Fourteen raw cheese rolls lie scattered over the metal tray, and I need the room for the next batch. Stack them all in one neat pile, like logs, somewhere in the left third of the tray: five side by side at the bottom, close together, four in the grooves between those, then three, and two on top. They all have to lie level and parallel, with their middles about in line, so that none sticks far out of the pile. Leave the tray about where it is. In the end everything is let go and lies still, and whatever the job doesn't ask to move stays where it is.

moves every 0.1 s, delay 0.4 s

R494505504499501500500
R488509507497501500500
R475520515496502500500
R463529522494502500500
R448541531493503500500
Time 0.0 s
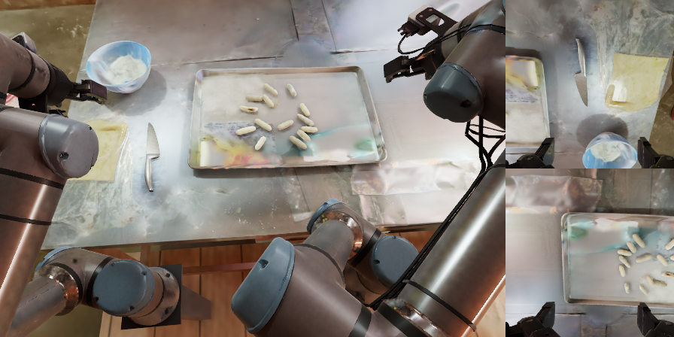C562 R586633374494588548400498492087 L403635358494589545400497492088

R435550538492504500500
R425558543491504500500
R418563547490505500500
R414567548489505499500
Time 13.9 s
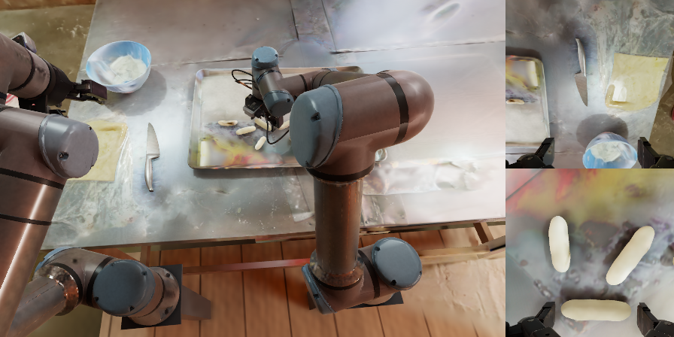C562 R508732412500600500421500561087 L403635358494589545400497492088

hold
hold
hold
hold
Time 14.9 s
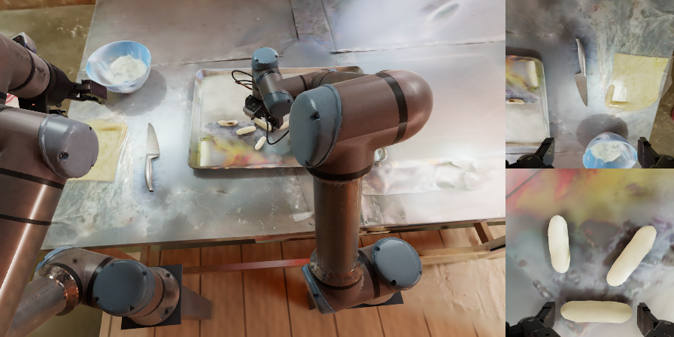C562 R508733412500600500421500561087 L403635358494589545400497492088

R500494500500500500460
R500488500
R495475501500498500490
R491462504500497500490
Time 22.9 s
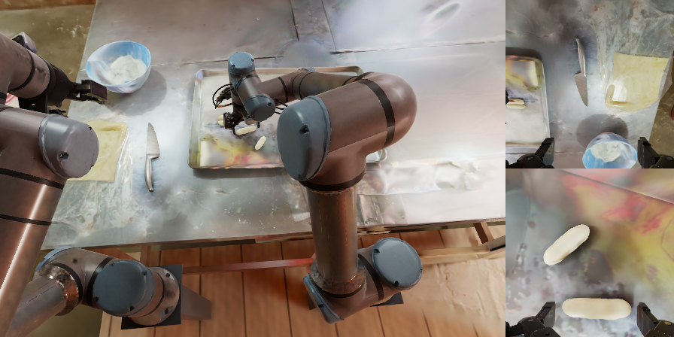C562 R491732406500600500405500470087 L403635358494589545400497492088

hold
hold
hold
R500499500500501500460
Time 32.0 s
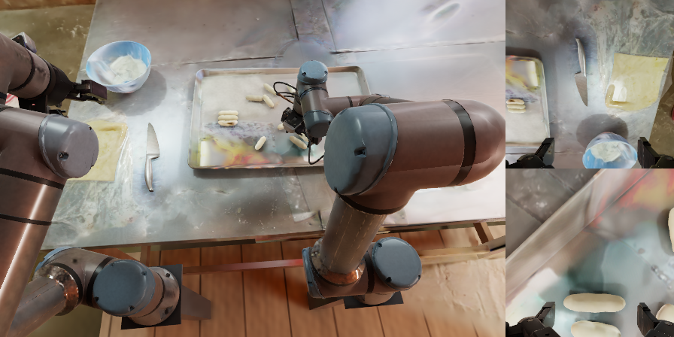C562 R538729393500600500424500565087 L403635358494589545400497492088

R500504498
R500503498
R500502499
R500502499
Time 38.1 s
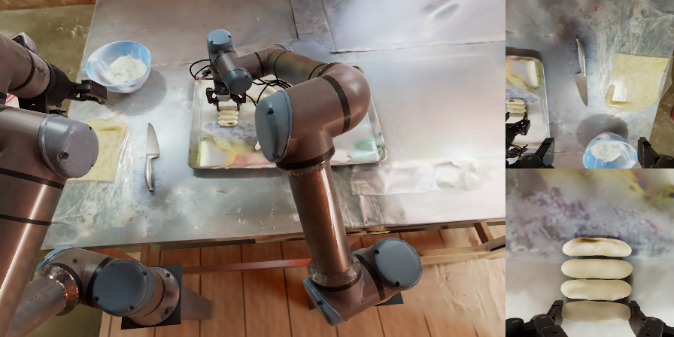C562 R474732431500600500400500499072 L403635358494589545400497492088

R500500500500500500515
R500499500500500500515
R500499500500500500515
R500499500500500500515
R500494500500500500511
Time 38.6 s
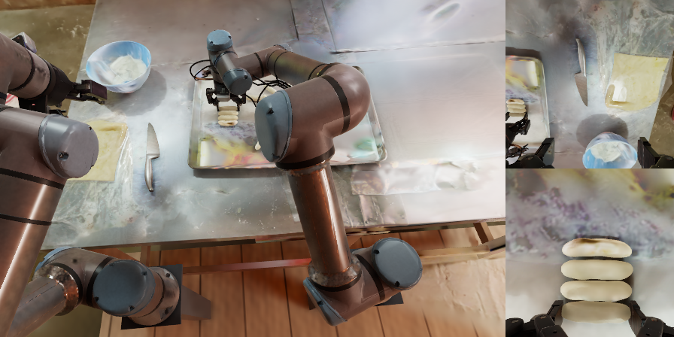C562 R474732431500600500400500499072 L403635358494589545400497492088

R500488500
R502473501500501500500
R504459503500503500500
R523454515500510500500
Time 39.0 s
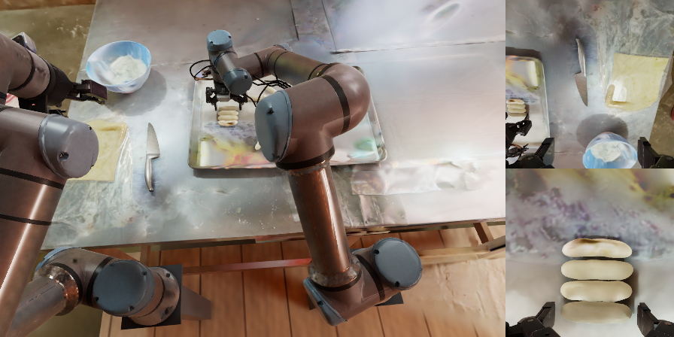C562 R474732431500600500400500499087 L403635358494589545400497492088

R542454526500517500500
R563465539500526500500
R579475548501533500500
R586487552501539500500
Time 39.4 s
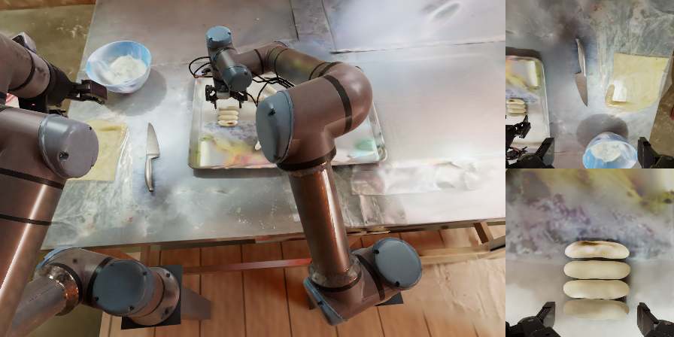C562 R475727430500600500400500501087 L403635358494589545400497492088

R589495554501543500500
R581501549501544500500
R572504543501543500500
R555509533500539500500
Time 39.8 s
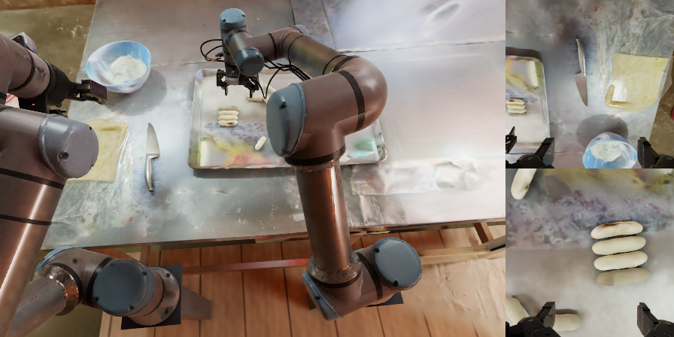C562 R493719441500600499404500527087 L403635358494589545400497492088

R541510525500534500500
R526507516500524500500
R516505510500516500500
R509503506500509500500
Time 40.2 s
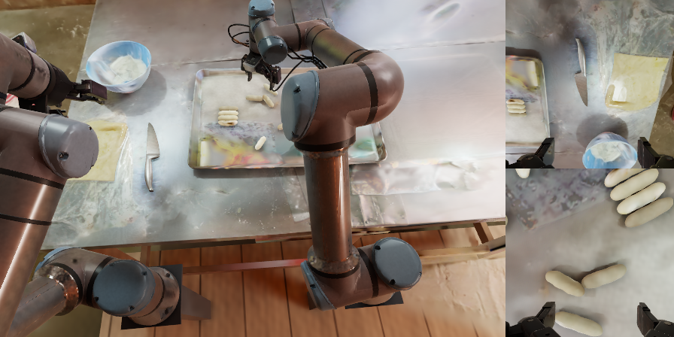C562 R510720451500600500419500558087 L403635358494589545400497492088

R504501504501505500500
R502500503
R501500502
hold
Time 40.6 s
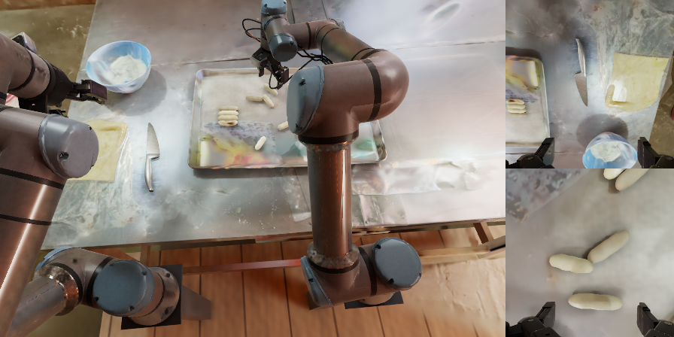C562 R515722454500600499429501570087 L403635358494589545400497492088

hold
hold
hold
hold
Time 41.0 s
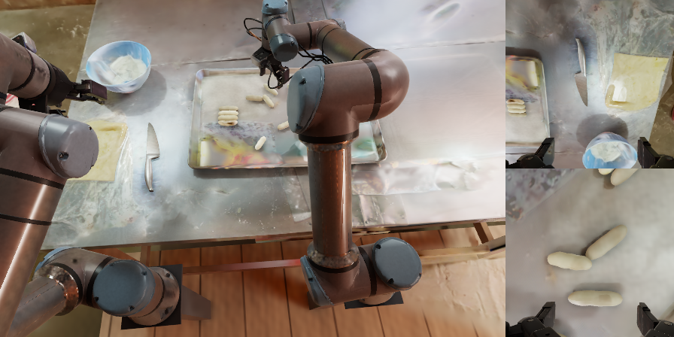C562 R515722454500600500431500572087 L403635358494589545400497492088

hold
R500502500
R499505501
R499514501
R499523501499499500500
R499529500
R499531500
R500527500
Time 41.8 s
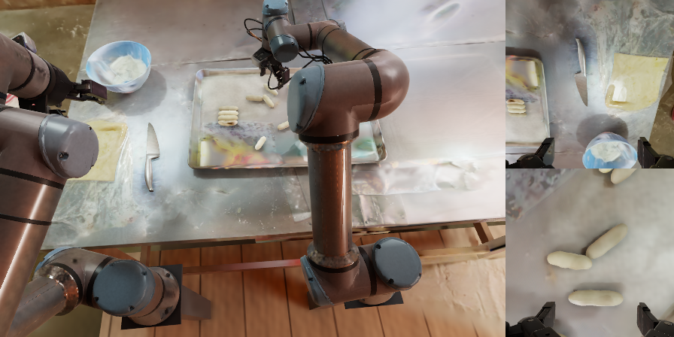C562 R515722455500600501431500572087 L403635358494589545400497492088

R500523500
R500516499
R500511499
R500506499
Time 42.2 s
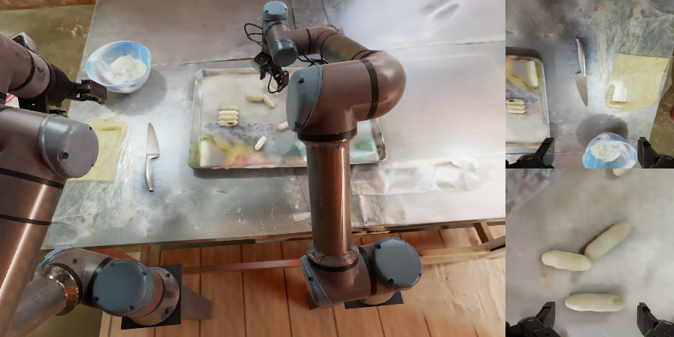C562 R515728455500600500430500572087 L403635358494589545400497492088

R499504500
R499503500
R499502500
hold
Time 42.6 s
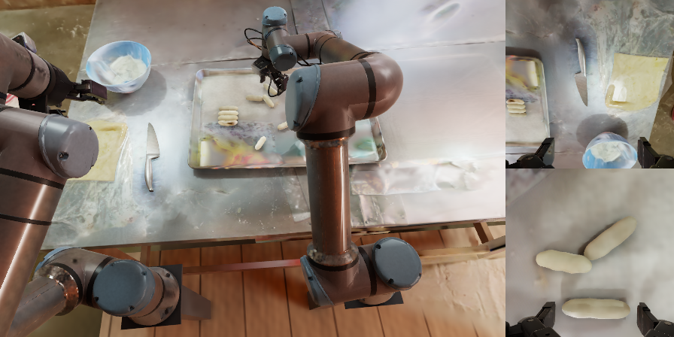C562 R515732455500600500430500571087 L403635358494589545400497492088

hold
hold
hold
hold
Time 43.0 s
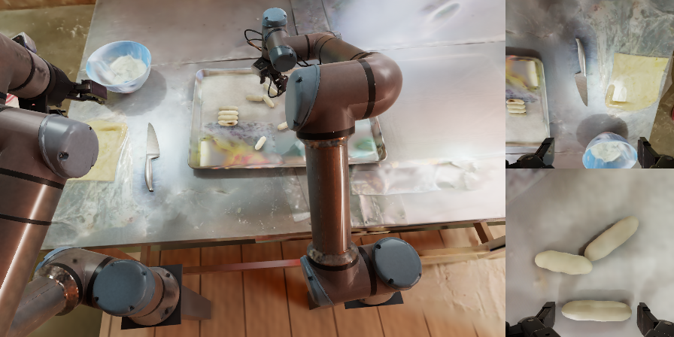C562 R515732455500600499430501571087 L403635358494589545400497492088

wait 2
R500500499500500500460
R500500500500500500460
R501500500500500500460
hold
R500499500500500500460
R500499500500500500460
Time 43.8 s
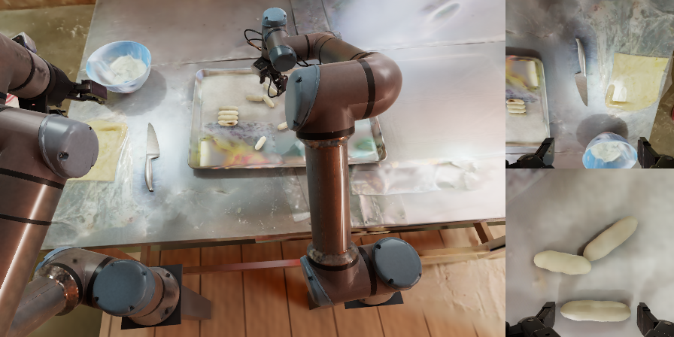C562 R515732455500600500430501571086 L403635358494589545400497492088

R500493500500500500460
R500487500
R493472497500497500490
R485459496501494501490
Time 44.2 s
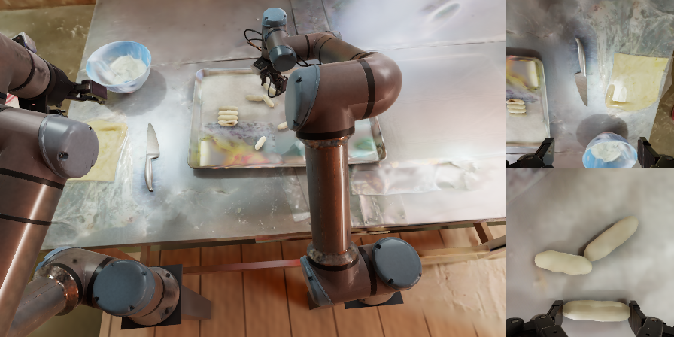C562 R515732455500600500430501571072 L403635358494589545400497492088

R459461487501484501490
R434467479501474500490
R414480472500464500490
R401490468500456500490
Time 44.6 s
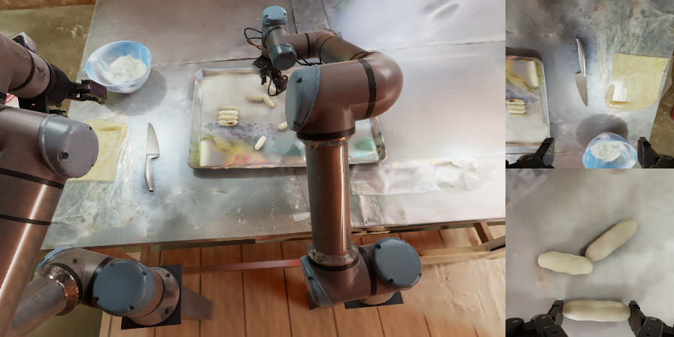C562 R514727454500600499429501570071 L403635358494589545400497492088

R405499469500451500490
R412507470500449500490
R431511477500453500490
R448512482500457500490
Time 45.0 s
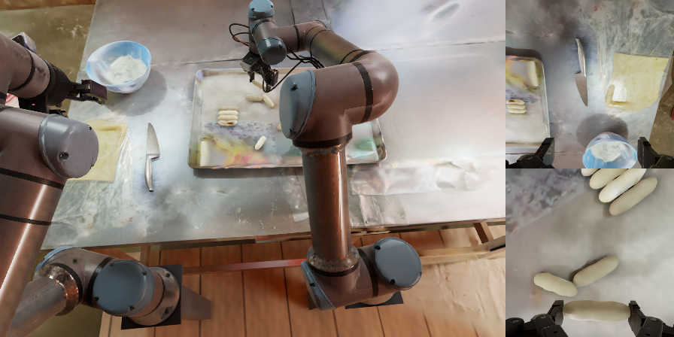C562 R496721449500600500413500549071 L403635358494589545400497492088

R467510489500469499490
R481508493500480499490
R490505497500489499490
R495503498500495500490
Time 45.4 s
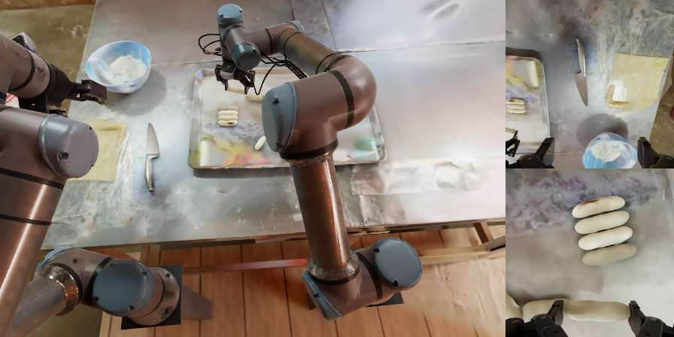C562 R478723443500600500401500511071 L403635358494589545400497492088

R497502499
R499502500
hold
hold
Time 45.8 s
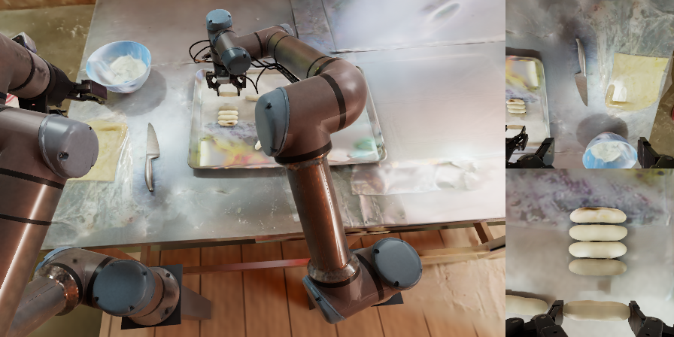C562 R474724442500600500400500499071 L403635358494589545400497492088

hold
hold
hold
hold
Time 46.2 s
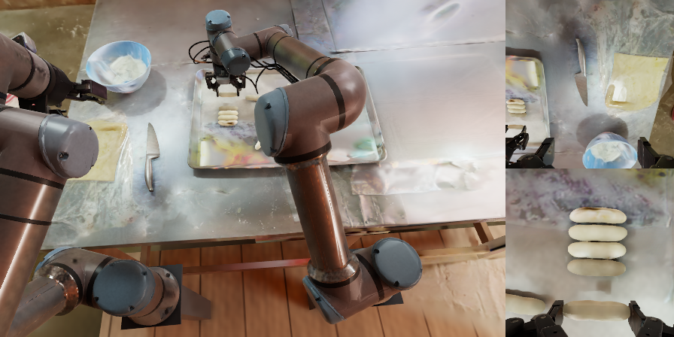C562 R474725441500600500400500498071 L403635358494589545400497492088

R501501497
R500502493
R500506489
R500509486
R499511487
R500514490
R500514493
R500512495
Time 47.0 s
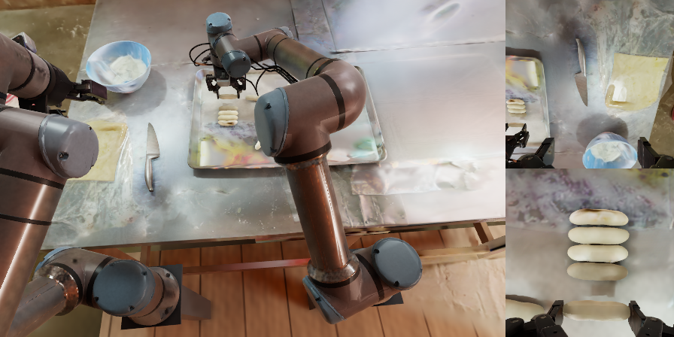C562 R474727439500600499400500498071 L403635358494589545400497492088

R499510496
R499508497500501500490
R499506497
R499503498
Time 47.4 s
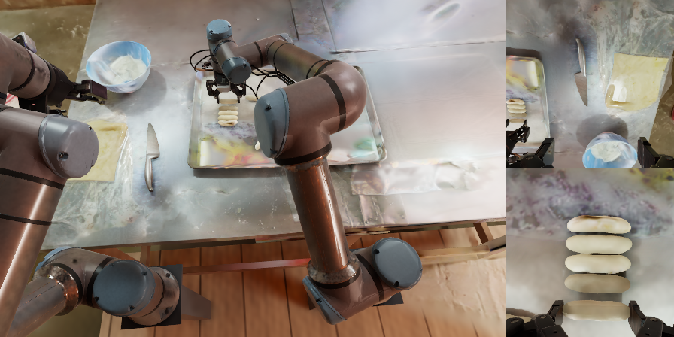C562 R474730437500600500400500498071 L403635358494589545400497492088

hold
hold
hold
hold
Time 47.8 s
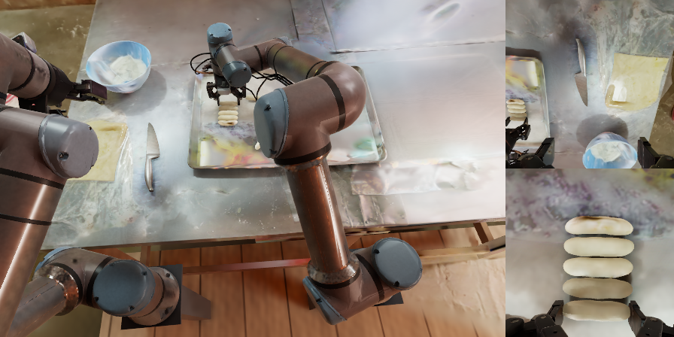C562 R474732437500600500400500499071 L403635358494589545400497492088

R500500500500500500514
R500500500500500500510
R500500500500500500510
R500500500500500500510
R500493500500500500506
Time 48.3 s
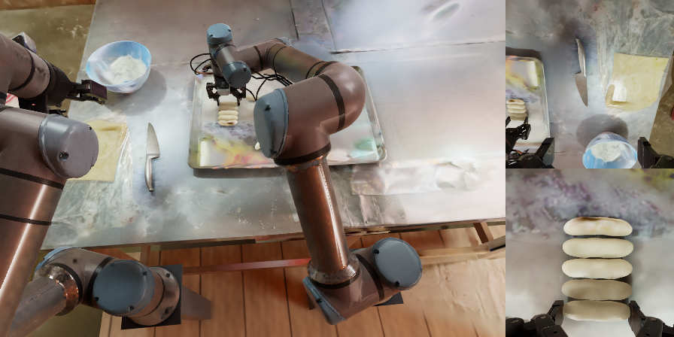C562 R474732436500600500400500499071 L403635358494589545400497492088

R500486500
R506470498500498500500
R511454496501497500500
R537452485501492500500
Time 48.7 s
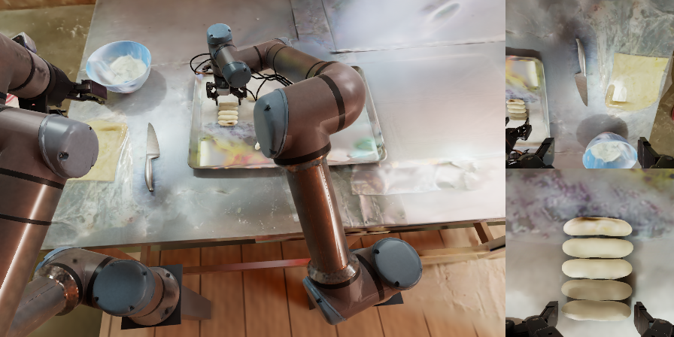C562 R474732436500600500400500499081 L403635358494589545400497492088

R562456474501488500500
R585469463500482500500
R601480456500478500500
R608491452500475500500
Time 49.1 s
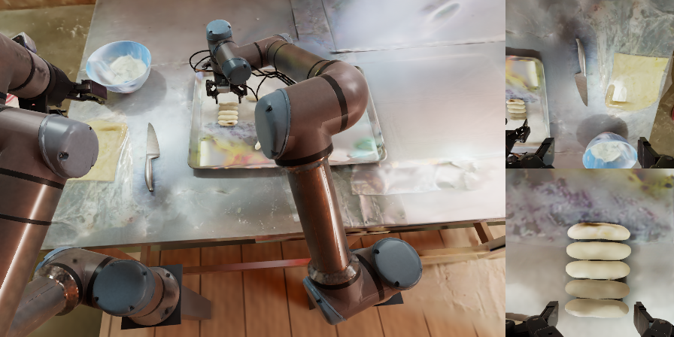C562 R476725435500600500400500497081 L403635358494589545400497492088

R611498450500473500500
R601503454501473500500
R591506458501473501500
R570508467501476501500
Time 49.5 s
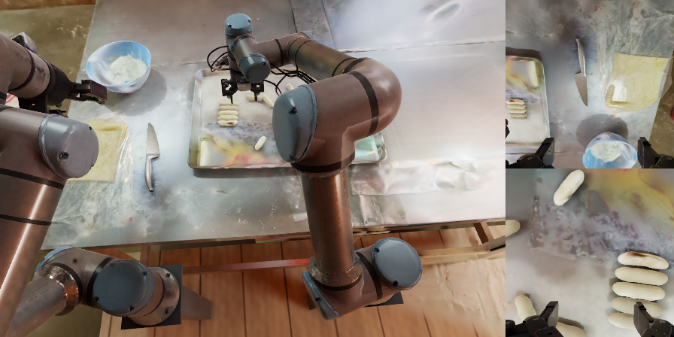C562 R496718426500600499402500482081 L403635358494589545400497492088

R552509476500479501500
R533506485500485500500
R520504491500491500500
R511501496500495500500
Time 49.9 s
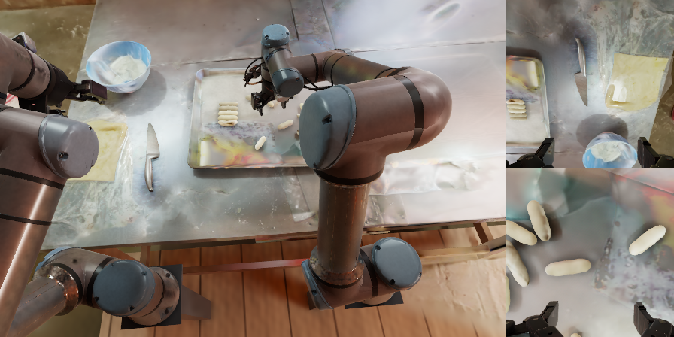C562 R521720415500600500409500459081 L403635358494589545400497492088

R506500499
R503499500
R502498501
R501498501
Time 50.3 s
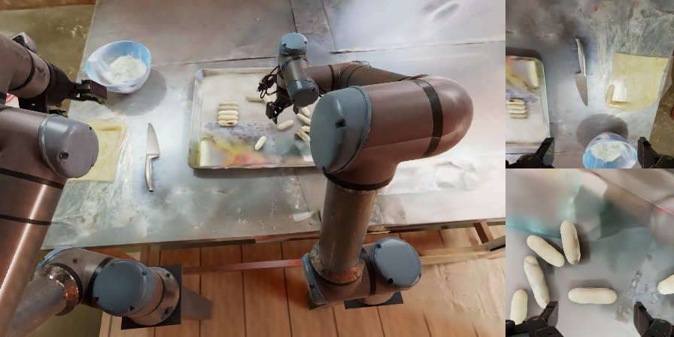C562 R527721412500600499413500450081 L403635358494589545400497492088

hold
hold
hold
hold
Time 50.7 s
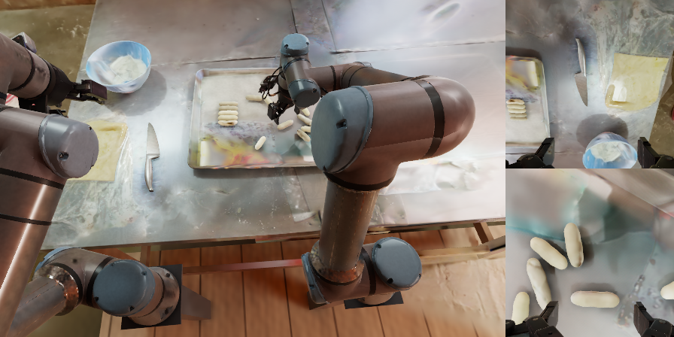C562 R528721411500600499414500449081 L403635358494589545400497492088

hold
R499504500500500500493
R498507500500500500493
R498516500500501500493
R498524500
R498529499
R499531499
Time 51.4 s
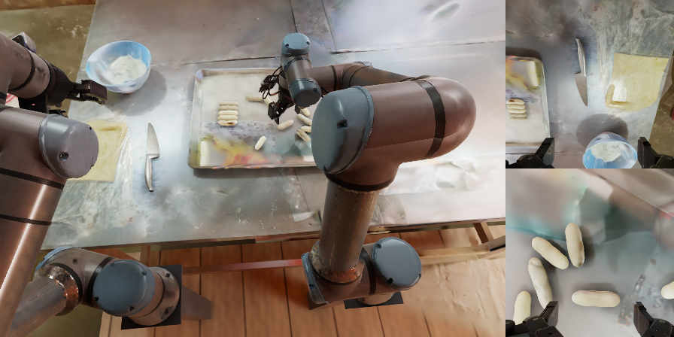C562 R528721412500600500414500449081 L403635358494589545400497492088

R499527499500501500500
R499523498
R499516498
R499511498
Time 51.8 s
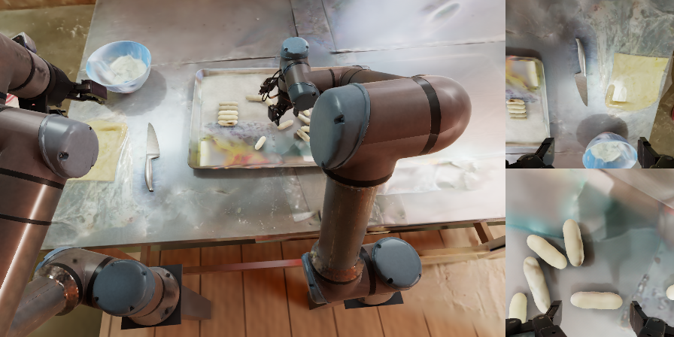C562 R528726412500600500413500450074 L403635358494589545400497492088

R499507498
R499505499
R500503499
R500502499
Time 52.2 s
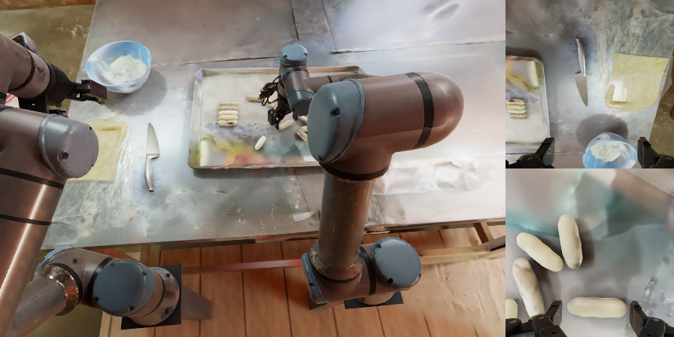C562 R528731412500600500413500451074 L403635358494589545400497492088

hold
hold
hold
hold
